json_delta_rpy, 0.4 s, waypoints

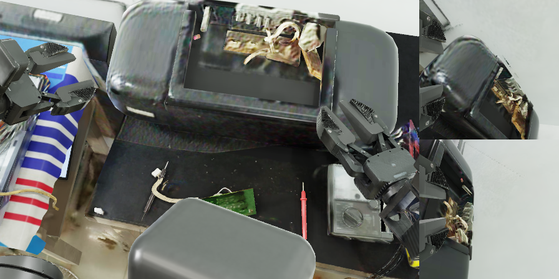R 419 -143 215, 79 58 -20, 53 -81 -26, 28. L 416 296 220, 66 -47 -58, -68 -71 -19, 46. Camera 42 8 1016, 34 6 -94, 17 -99 0

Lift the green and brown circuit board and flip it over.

{"right": {"position": {"x": -67.0, "y": 49.0, "z": -49.9}, "rotation": {"roll": 11.5, "pitch": 0.9, "yaw": 16.4}, "grip": 0.33}, "left": {"position": {"x": -69.6, "y": -44.9, "z": -5.7}, "rotation": {"roll": 14.1, "pitch": 11.1, "yaw": -19.9}, "grip": 0.54}}
